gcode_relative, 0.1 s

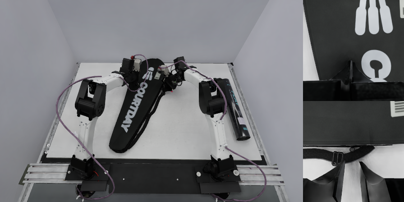R 507 -84 28, 25 64 -73, 93 -37 -1, 21. L 551 101 47, 68 -31 -67, -36 -93 7, 0. Camera -163 -7 854, 57 1 -82, 1 -100 -1

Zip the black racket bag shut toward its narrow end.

T1 G91 G1 X0.1 Y-0.4 Z0.6 A0.0 B0.0 C0.0 S21.2
T2 G91 G1 X0.1 Y0.3 Z-1.3
